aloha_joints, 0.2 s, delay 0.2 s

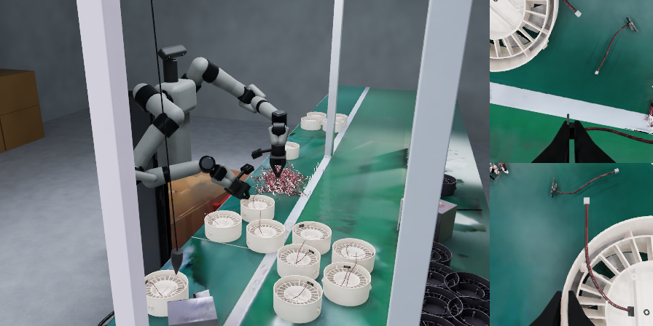R joints 26 42 -18 -147 -15 48 -45, 333 -35 65, 32 63 -71, 88 -47 -2, 5. L joints -50 31 -56 -93 -37 -28 -83, 447 29 156, 1 0 -100, -23 97 0, 3. Camera 892 -1665 845, -31 89 -34, 94 33 0
[-0.873, 0.534, -0.978, -1.630, -0.643, -0.496, -1.447, 0.04, 0.446, 0.733, -0.322, -2.563, -0.259, 0.833, -0.783, 0.05]

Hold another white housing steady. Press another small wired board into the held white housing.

[-0.844, 0.292, -1.035, -1.504, -0.664, 0.126, -1.472, 0.00, 0.428, 0.751, -0.331, -2.556, -0.227, 0.830, -0.760, 0.00]
